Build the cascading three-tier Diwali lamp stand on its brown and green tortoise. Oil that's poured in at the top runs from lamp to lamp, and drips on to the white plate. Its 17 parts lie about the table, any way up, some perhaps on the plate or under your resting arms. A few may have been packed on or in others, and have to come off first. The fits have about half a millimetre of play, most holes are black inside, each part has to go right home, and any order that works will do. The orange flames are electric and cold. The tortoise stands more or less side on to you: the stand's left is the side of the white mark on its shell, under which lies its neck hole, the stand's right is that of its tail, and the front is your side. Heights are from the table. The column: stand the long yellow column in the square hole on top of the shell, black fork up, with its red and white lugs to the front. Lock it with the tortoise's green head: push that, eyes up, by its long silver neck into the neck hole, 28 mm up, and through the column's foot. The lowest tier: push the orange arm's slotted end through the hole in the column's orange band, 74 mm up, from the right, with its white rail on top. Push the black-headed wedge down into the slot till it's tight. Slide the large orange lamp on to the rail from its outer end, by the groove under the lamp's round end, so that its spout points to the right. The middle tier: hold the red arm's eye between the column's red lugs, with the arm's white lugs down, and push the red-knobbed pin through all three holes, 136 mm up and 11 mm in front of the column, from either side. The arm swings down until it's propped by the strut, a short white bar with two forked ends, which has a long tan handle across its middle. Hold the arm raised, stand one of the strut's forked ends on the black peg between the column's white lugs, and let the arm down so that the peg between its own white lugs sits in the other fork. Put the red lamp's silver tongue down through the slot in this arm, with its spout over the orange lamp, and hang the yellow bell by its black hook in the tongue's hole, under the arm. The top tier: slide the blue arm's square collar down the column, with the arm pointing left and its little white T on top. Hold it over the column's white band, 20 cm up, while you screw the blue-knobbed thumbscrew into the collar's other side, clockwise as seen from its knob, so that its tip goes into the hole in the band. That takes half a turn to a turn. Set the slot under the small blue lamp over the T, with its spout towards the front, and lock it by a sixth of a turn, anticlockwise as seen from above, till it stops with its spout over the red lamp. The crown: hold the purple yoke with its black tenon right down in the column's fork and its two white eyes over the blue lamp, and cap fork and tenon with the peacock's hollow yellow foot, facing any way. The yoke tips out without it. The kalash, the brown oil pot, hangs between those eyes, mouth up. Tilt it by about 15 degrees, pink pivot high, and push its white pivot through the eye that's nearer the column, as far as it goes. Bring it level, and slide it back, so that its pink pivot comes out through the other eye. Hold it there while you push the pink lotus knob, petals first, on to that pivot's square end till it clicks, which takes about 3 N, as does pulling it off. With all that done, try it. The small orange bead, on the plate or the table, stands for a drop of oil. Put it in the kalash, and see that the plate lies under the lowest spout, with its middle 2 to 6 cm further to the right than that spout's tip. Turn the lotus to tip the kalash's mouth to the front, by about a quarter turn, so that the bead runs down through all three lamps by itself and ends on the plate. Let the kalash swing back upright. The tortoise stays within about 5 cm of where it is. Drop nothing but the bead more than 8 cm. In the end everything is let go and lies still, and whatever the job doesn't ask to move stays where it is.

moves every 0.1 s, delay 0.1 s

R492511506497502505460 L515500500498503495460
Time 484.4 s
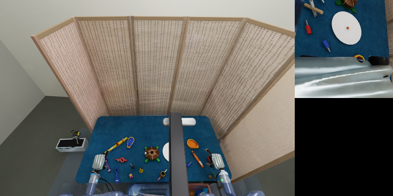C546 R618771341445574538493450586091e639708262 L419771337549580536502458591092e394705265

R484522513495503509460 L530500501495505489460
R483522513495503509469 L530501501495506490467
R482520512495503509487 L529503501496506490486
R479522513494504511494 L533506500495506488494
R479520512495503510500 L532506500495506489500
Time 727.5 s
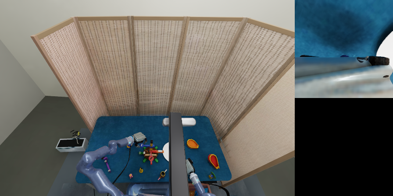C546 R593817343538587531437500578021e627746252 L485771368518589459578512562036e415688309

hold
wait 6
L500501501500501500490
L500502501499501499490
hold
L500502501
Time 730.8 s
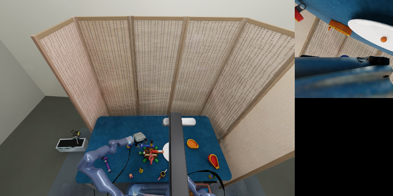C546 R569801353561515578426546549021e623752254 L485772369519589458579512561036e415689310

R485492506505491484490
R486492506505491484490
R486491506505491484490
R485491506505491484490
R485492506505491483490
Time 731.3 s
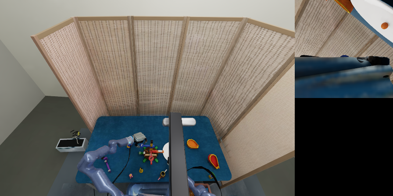C546 R562796356548490587435563543021e621754252 L485772369519589458579512561036e415689310

R485492506505491483490
R486492506505491483490
R486491507505491483490
R486491507506491483490
R484490507506491483490
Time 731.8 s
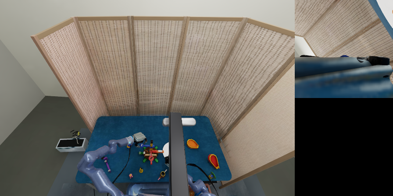C546 R554791359527470591449576540021e616759252 L485772369519589458578512561036e415689310

R484490507506491483490
R484489507506490483490e505498521
R485490507506490482490e507495525
R485489507506490482490
R485490507506491483490
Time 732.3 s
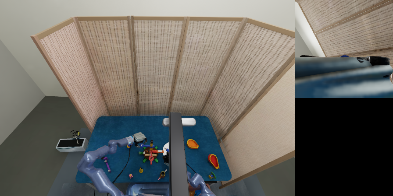C546 R546786363500456590466584542021e616759261 L485772369519589458578512561036e415689310

R485490507506491483490
R485490507506491482490
R485489507506490482490
R485489507506490482490
R485489507506491483490
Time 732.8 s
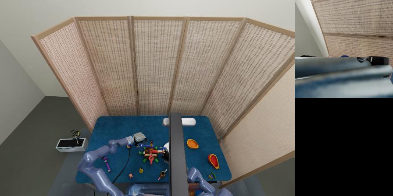C546 R538781366471451582485587547021e616756274 L485772369519589458578512561036e415689310

R485489507507491483490
R488493505504494489490
R491496503502497495490e497493515
R493499501501498497490
R494500501501499497490
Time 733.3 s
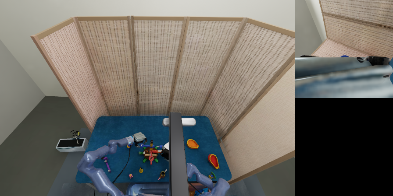C546 R532777368454452575496585552021e615752286 L485772369519589458578512561036e415689310

R493499501501499497490
R493499501
R497500501
hold
hold
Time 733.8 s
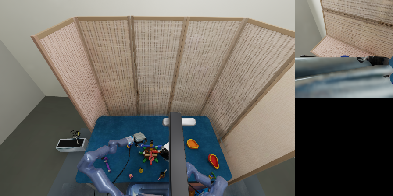C546 R529777368451453573498585553021e613752289 L485772369519589458578512561036e415689310

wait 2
R500500501500501500490
R500500501500502500490
R500500501500502501490
R498499501
R497500501
R496500501
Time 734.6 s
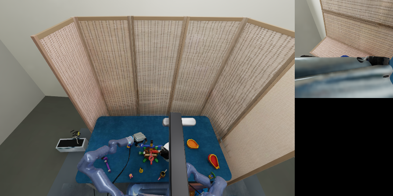C546 R529777369453452574499585553021e612752289 L485772369519589458578512561036e415689310

R496500500
R496500500
R497500500
R497500500
R497501501
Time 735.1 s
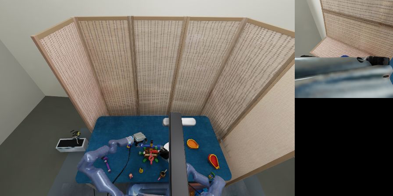C546 R527777369453452574499585553021e611753290 L485772369519589458578512561036e415689310

R495501501
R493500500
R493500500e496497509
R494500500e496496509
R493500500
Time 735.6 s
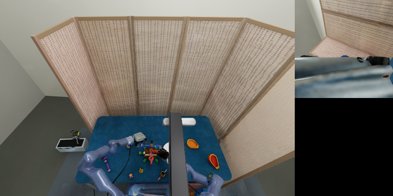C546 R525777369454452575498585553021e609753292 L485772369519589458578512561036e415689310

R495500500
R496500500
R498500501
R497500500
R498501500e498496507
